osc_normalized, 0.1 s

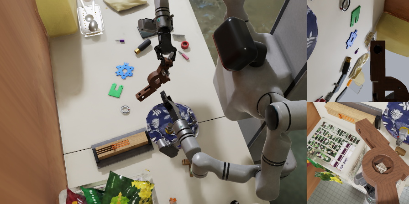R 235 -162 276, 13 96 -23, -87 0 -50, 30. L 258 -56 198, 12 -97 -23, 51 -14 85, 39. Camera 436 542 1385, -9 -44 -89, -98 21 0

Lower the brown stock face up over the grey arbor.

[-0.002, 0.000, -0.001, 0.000, 0.000, 0.000, 1.00, 0.047, -0.036, -0.037, 0.000, 0.000, 0.000, -0.22]
